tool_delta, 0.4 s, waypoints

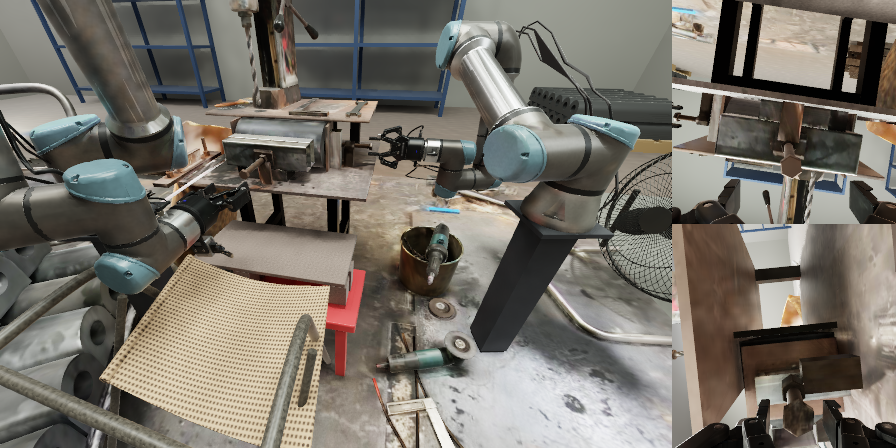R 121 289 897, -98 0 21, -2 99 -10, 46. L -259 290 593, 20 0 98, -97 14 20, 87. Camera 368, 0 56 83, 100 0 0

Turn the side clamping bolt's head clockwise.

R500500500501500506489 L500500500500500500501
